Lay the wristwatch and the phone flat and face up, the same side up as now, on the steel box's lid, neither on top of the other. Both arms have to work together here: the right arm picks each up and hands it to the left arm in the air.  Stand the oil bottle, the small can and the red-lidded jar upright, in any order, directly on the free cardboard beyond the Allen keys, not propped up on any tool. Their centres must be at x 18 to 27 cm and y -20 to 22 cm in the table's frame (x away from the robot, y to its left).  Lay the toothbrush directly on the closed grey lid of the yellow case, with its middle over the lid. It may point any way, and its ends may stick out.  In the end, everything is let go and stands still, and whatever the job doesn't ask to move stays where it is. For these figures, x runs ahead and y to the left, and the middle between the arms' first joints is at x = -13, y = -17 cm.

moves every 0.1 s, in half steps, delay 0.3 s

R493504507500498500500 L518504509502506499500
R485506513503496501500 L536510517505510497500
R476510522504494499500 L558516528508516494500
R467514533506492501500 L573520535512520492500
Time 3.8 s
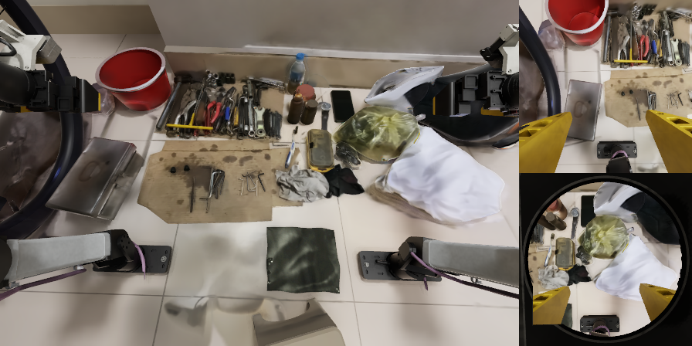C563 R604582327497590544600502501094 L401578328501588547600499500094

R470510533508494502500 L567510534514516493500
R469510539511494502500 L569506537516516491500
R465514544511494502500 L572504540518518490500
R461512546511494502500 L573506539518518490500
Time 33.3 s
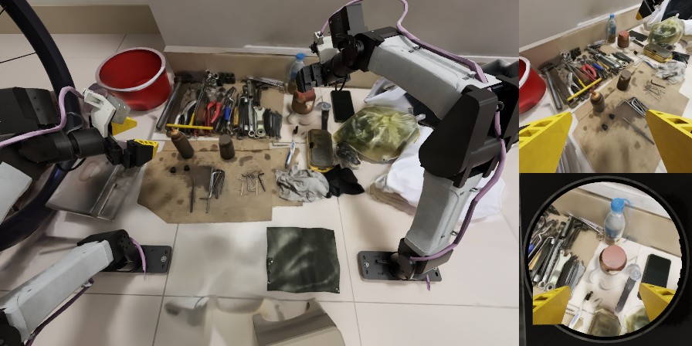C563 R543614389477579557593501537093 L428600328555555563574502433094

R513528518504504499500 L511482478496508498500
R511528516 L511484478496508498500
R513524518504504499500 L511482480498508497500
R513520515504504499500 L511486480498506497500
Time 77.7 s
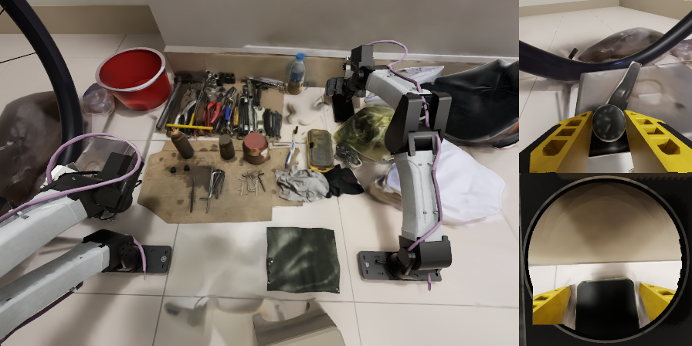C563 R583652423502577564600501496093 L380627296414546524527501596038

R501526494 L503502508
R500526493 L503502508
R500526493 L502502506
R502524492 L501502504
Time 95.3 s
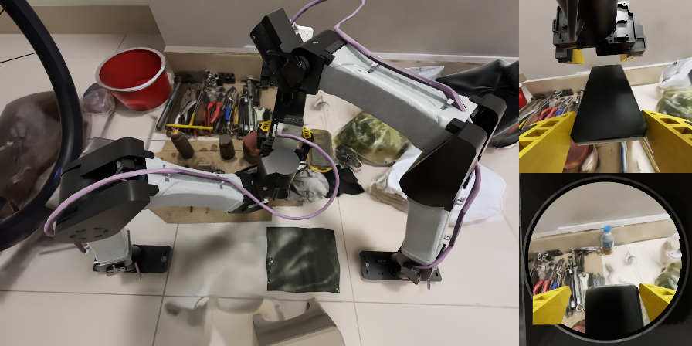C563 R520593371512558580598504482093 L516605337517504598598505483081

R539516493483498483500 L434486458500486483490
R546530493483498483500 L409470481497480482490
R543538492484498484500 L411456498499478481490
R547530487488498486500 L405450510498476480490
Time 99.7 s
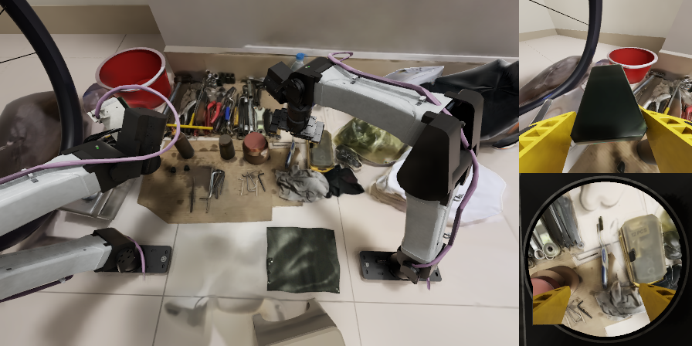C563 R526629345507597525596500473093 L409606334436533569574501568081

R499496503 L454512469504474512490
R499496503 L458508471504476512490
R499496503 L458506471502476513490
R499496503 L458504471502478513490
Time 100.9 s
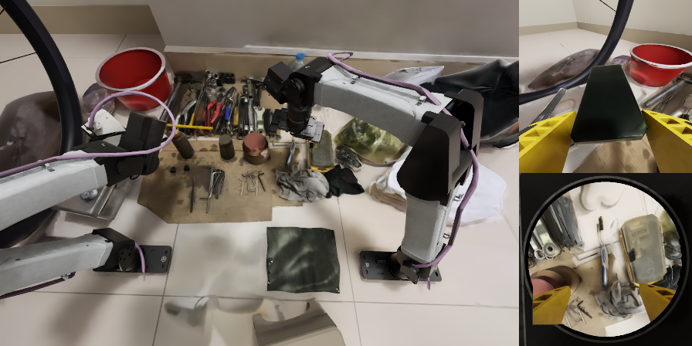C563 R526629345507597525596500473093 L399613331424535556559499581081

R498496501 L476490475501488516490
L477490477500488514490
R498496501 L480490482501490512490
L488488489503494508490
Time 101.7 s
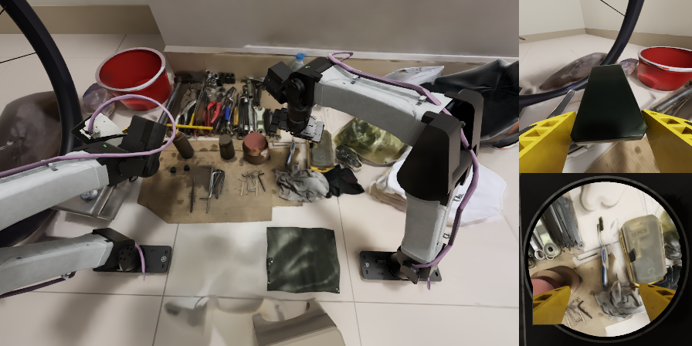C563 R526629345507597525596500473093 L396613328419530551554502584081

hold
L502500503
L502500503
L502500503
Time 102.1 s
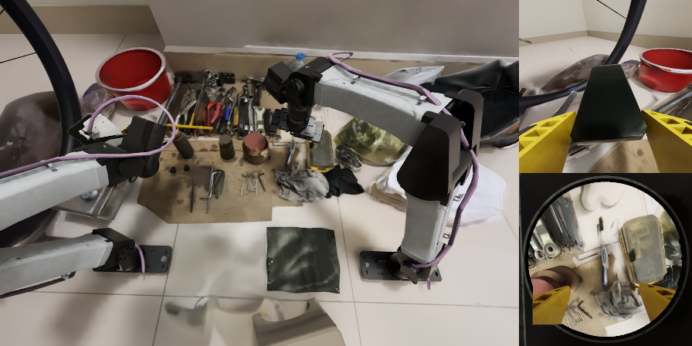C563 R526628345507597525596500473093 L395612328418528550553503585081

hold
hold
L502500503
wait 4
R502518499496498501460 L500506500
R502534499491496501460 L496512498
R499554498490494502462 L491522494
R501576497484494501483 L484534487
R502590496484494501491 L480542485
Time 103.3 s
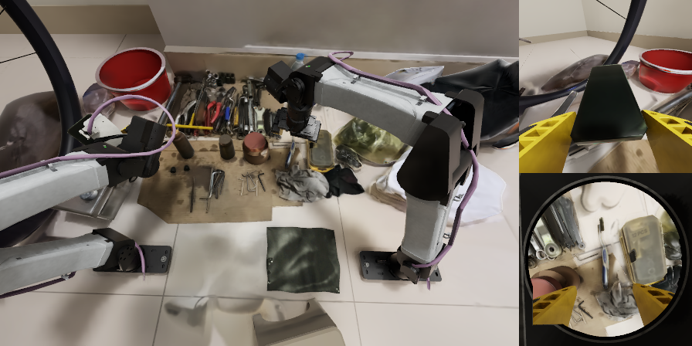C563 R525628346507597525596501473066 L396612328418528551553502585081

R500594500486496500500 L480544489
R501602502487496499500 L487544495
R499602503489498498500 L492542498502504496490
R502584499489498498500 L498530504502504496490
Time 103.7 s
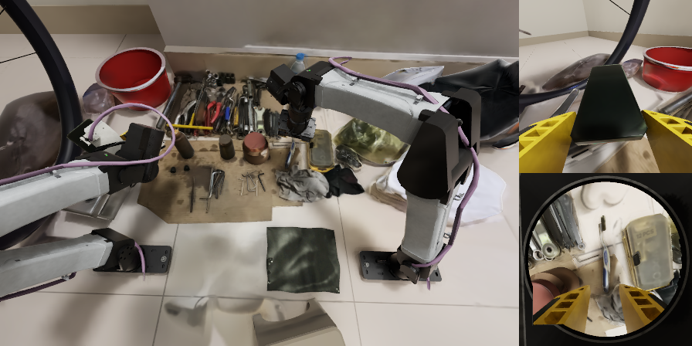C563 R526633347504597524597502474039 L393616326418528550552503585081

R502576499491498497500 L499528506501504494490
R503572498492498498500 L501528504499504496490
R505574497491498497500 L498532501
R508576494489498495500 L500534500496504498490
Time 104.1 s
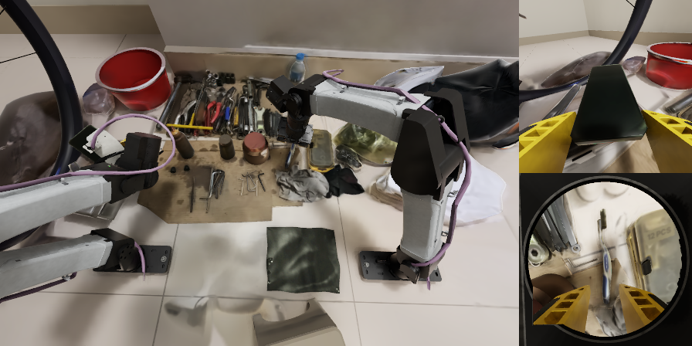C563 R526641348504597523597502475039 L391621325418527550552502585081

R507572493488498496500 L501530502
R509568492488498496500 L501526502
R508562490488498496500 L501522502
R509562489489498495500 L500522500
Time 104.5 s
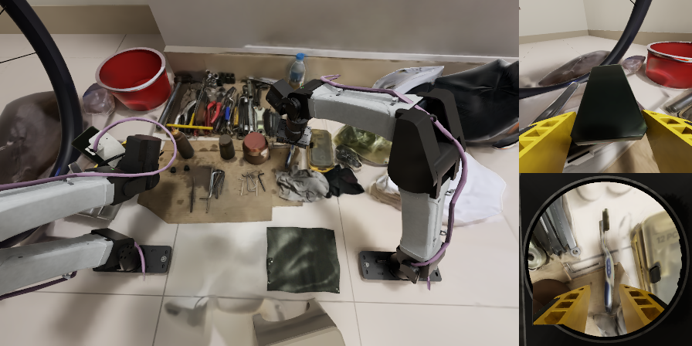C563 R525644349503597524597503475039 L391623325418527550553501585081

R508566487489498495500 L500522500495502496490
R510564486488498496500 L499522498495502496490
R510560486487498495500 L499522498495502496490
R510554486487498495500 L501520497
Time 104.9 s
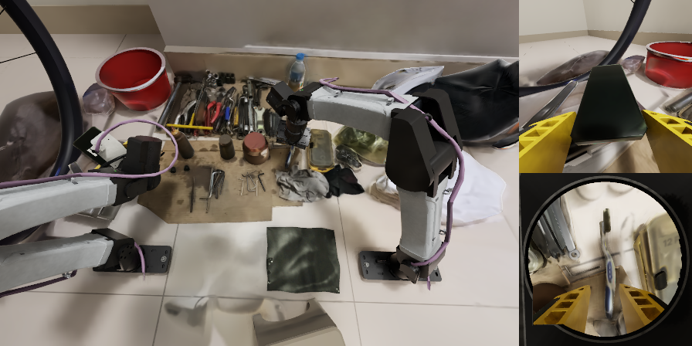C563 R525647350503597524597504475039 L391624325418526551553501585081

R509550484488498496500 L501518497
R509548484489498495500 L501518497
R509546484489500495500 L501518497496504498490
R509542484489500495500 L501516497
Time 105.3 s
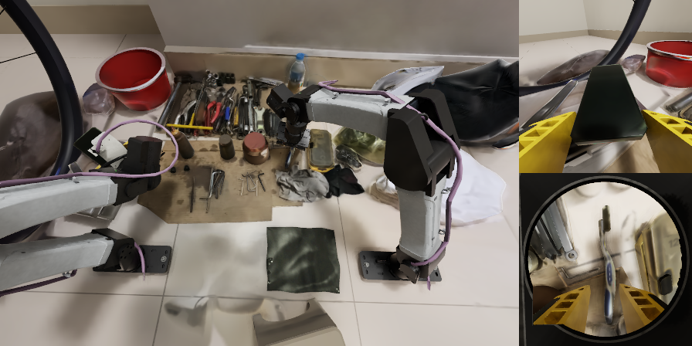C563 R525648350503597523597503475039 L391625325418527550553501585081

R505530489493500497500 L500510500
R502512496 L501502502
L501500502
hold
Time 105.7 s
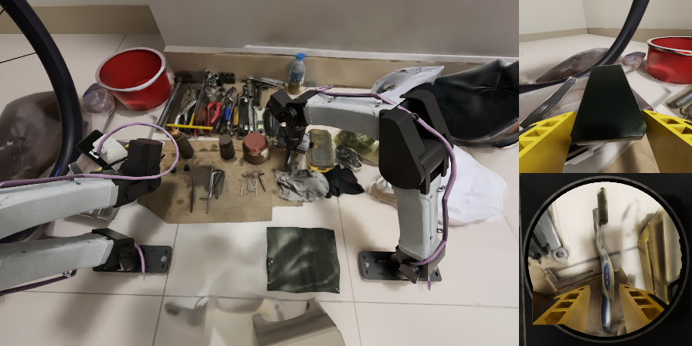C563 R526654349505598520597500475039 L391627325419528551554502584081

hold
R498496501500500500461 L500502500
R498494501500500500461 L500504500
R500494500500500500483 L500504500
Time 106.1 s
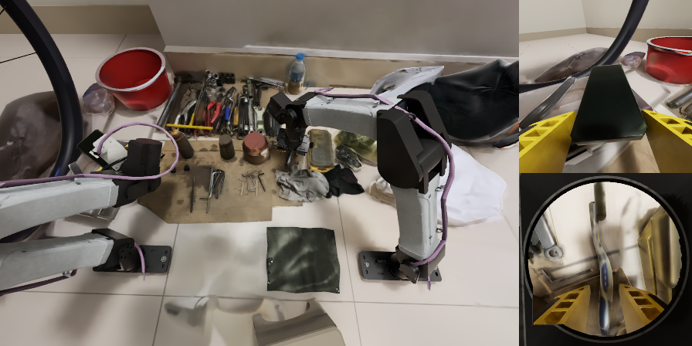C563 R527654348505598519597500475039 L391627325419528551554502584081

R500494500500500500485 L500506500
R500494500500500500485 L499506498
R500494500500500500485 L499506498
R500480500 L501506497
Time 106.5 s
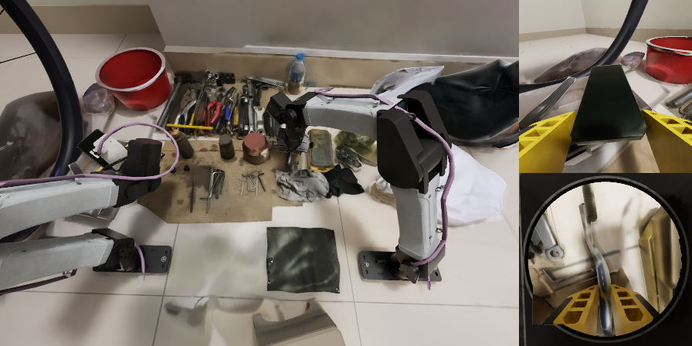C563 R526654348505598519597500476016 L391627325419528552554501584081

R500466500 L499506496
R500446500 L499506496
R499426503 L499506496
R498404504 L501506497
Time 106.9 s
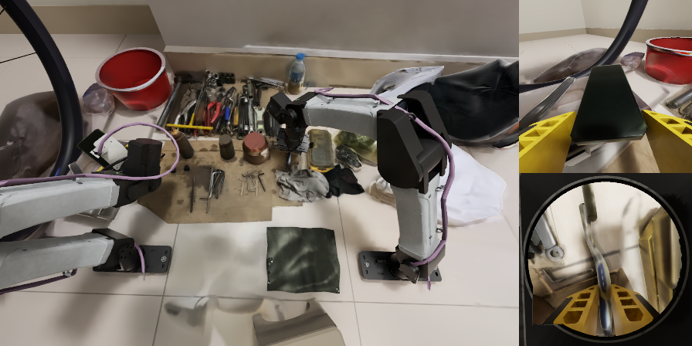C563 R527654348505598519597500476016 L391627325419528552554501584081

R499386503 L501506497
R500398500 L501504497
R517394493504498502490 L502504499
R536394485504496502490 L502504499
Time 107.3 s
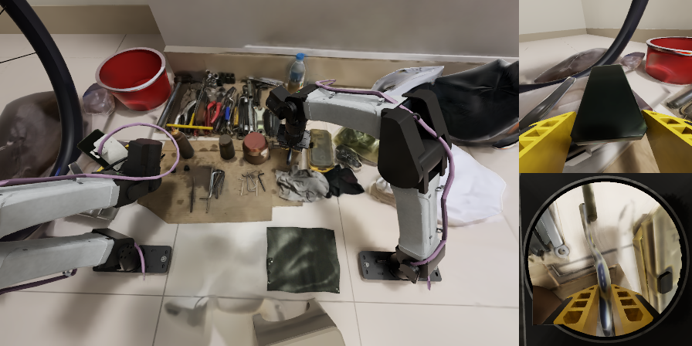C563 R526649349506598517597498476016 L391627325419528551554502584081

R541398486504494502490 L500504500
R558412482505492504490 L499504498
R572436477504488502490
R559460476503490501490
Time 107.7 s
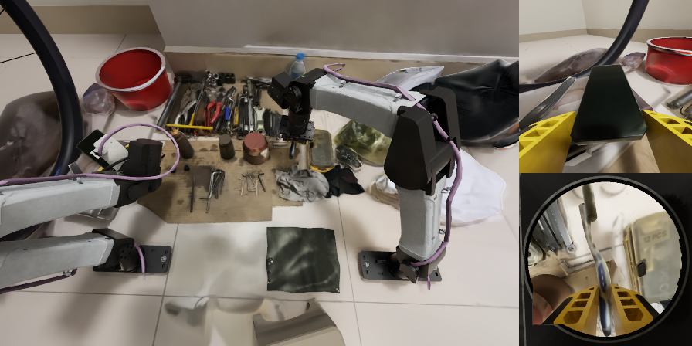C563 R528638348506598517597498476016 L391627325419527551554502584081

R558472482504488502490
R557478485508484504490
R549478486508486504490
R541486496510488508490
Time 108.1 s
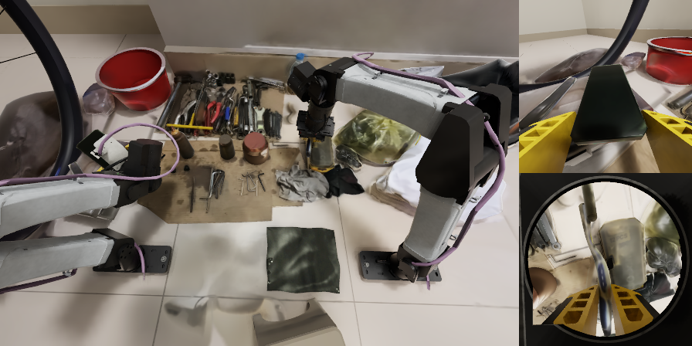C563 R540632345506599516598497479016 L391627325419527551554502584081

R529498504513488508490
R517502500510490508490
R505508504511492505490
R490506514513494508490
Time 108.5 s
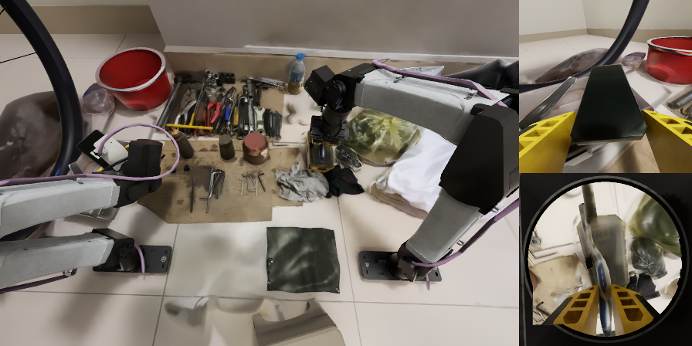C563 R549634342506599514599496484016 L391627325418527551553502584081

R489502512513496508490
R491502511512498506490
R491502511511498505490
R491500508511500505490
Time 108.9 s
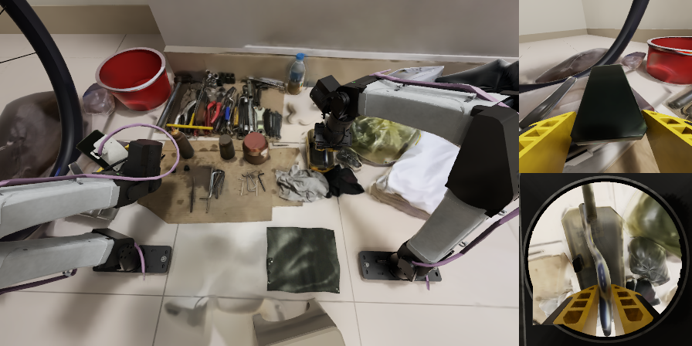C563 R552639341505599514599497487016 L391627325418527551554502584081

R491502508508500504490
R493502507508500504490
R493504507507500503490
R493504505
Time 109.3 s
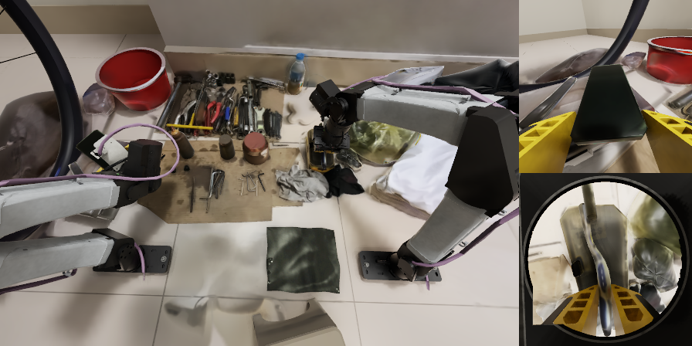C563 R551642341504599516599498488016 L390627325418527551554502584081

R493504505
R495510503
R497508502
R497506502
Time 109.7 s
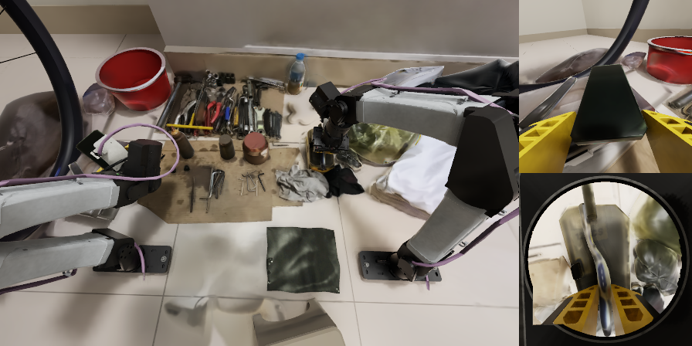C563 R551643342503598517599499487016 L390627325418527551553502584081

R497504499
R497504499
R499504498
R499504498
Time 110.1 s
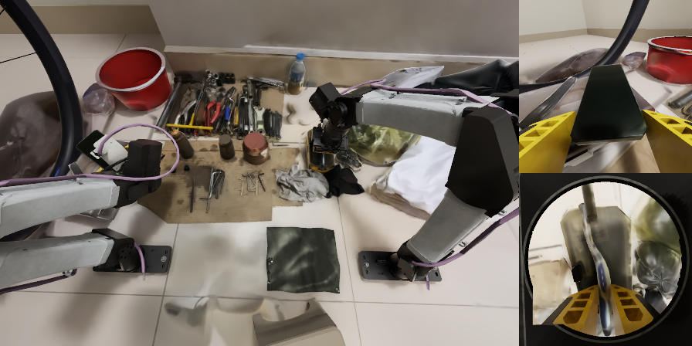C563 R551644342503598519599500487016 L390627325418527551553502584081

hold
hold
hold
R502502496
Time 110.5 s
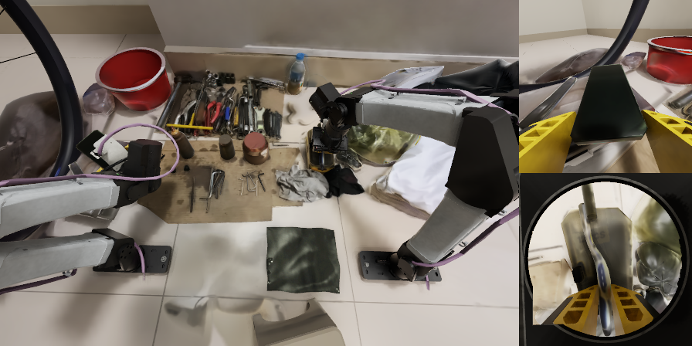C563 R551644343502598519599500487016 L390627325418527551553502584081

R502502496
R502502496
R502502496
R502500496
R502502496
R502500496
R502500496
R502500496
R501500497
hold
R499500498500500500535 L501500502499500498514
R499500498500500500535 L501500502499500498514
R500498500500500500528 L501500502502500499512
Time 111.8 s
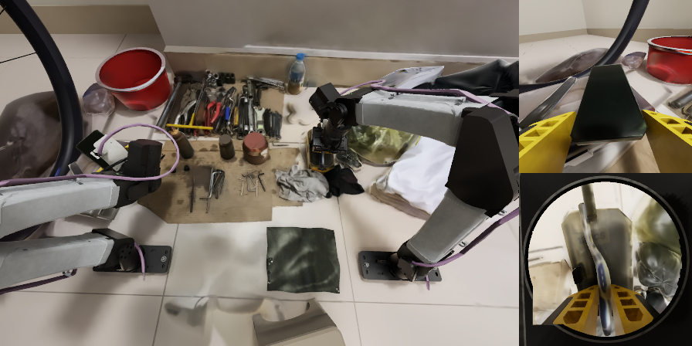C563 R551644343502598520599500487016 L390627325418527551553502584081

R495494506 L496492498504496502500
R493480507 L496484498504496502500
R493466507 L496476498504496502500
R493436505505500504500 L496462498505494504500
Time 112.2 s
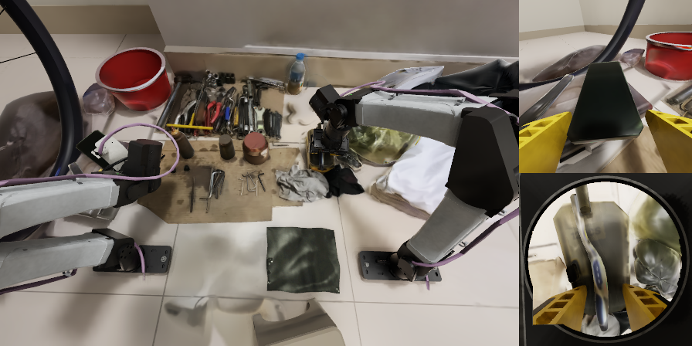C563 R552645341504598518599498487049 L391628325420530552555503583094

R495408506509500506500 L494448499506494505500
R492400510512500506500 L494442502507492507500
R503388501522500507500 L497438502508492509500
R512386489526500506500 L498442501507490510500
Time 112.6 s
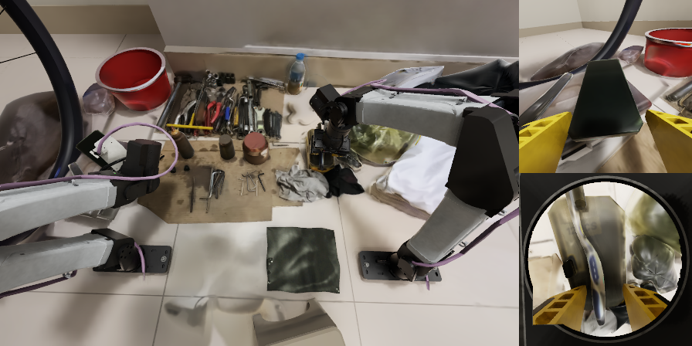C563 R553643340506599515599496487049 L392628325422533553557503582094

R521388481529500504500 L499444498508492512500
R527392476530500501500 L503442498510490510500
R531400474530500498500 L508440497511492512500
R525424483523500498500 L507444500511490512500
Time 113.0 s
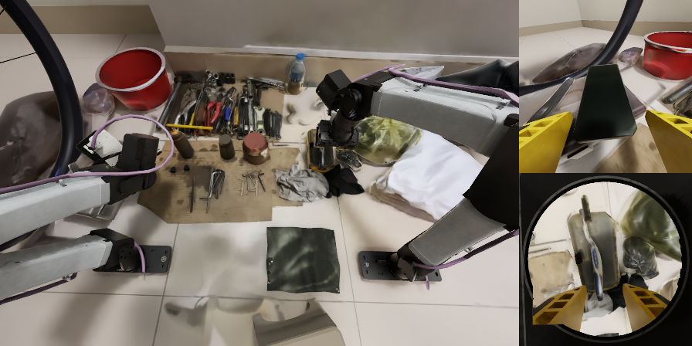C563 R554631338504598521599499487049 L392624325422535552556503582094

R521430485522500497500 L505444497512490514500
R519434489520500498500 L504442495510488515500
R518440490520500498500 L507438495511490516500
R516442491520500501500 L508436494511490516500
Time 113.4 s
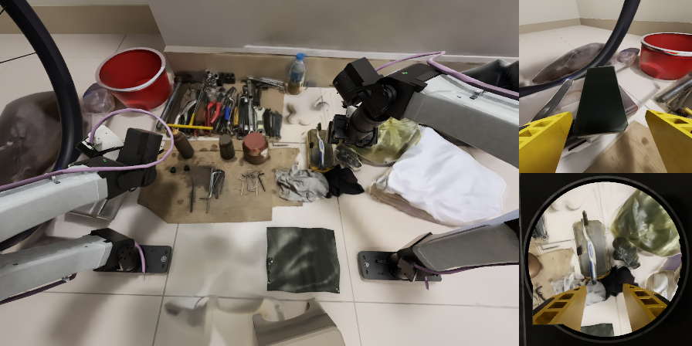C563 R558619334504595531599500488049 L395621325423537553557502582094

R510456498517500500500 L508438490509492516500
R504468502513500501500 L508438490509494516500
R502474506511500502500 L508438490509494516500
R500476507511500502500 L509440489509496516500
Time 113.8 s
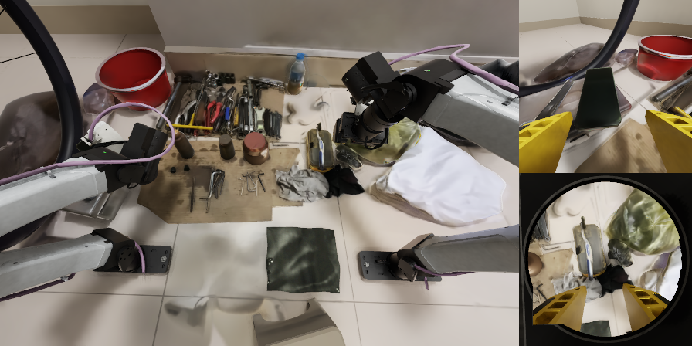C563 R560613331505593535599499488049 L398617325424538552557501582094

R498476508512500504500 L512438489507498514500
R498476508512500504500 L512438489507500514500
R498476508512500504500 L514438488506500513500
R497480509509500503500 L514442488506502513500
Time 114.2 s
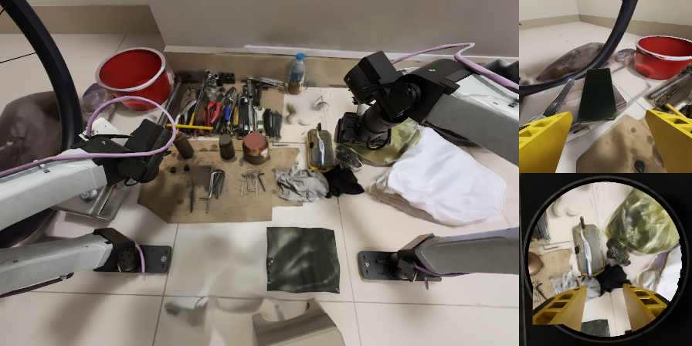C563 R561612331506593536599498487049 L401613324425540553558500582094

R496488508507500503500 L507452493506502513500
R496494508 L505456494506502513500
R495496506 L505458497507502510500
R496498505 L510452500508504509500
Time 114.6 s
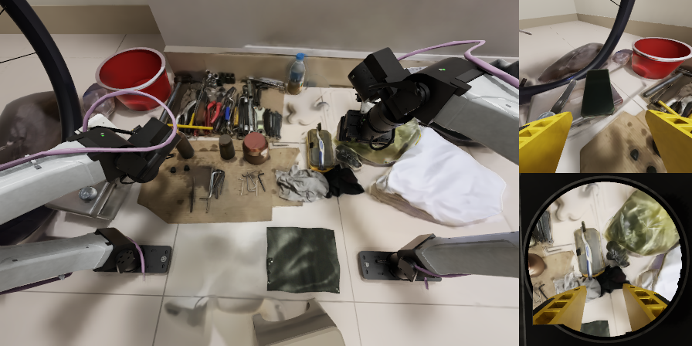C563 R561610331506592539599499487049 L405609322426541554559501581094

R498498504 L510454500508504509500
L510456500508504509500
L506458501510504510500
L504460502510502510500
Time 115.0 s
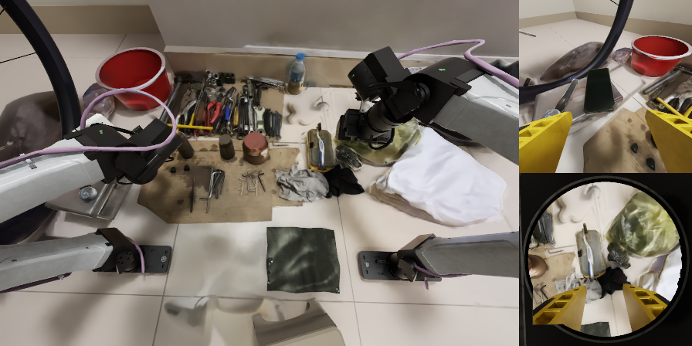C563 R561610331505591540599500487049 L406607320427543554560501580094

L503462505510502510500
L503460508511502512500
L501464509511504512500
L500466510509504513500
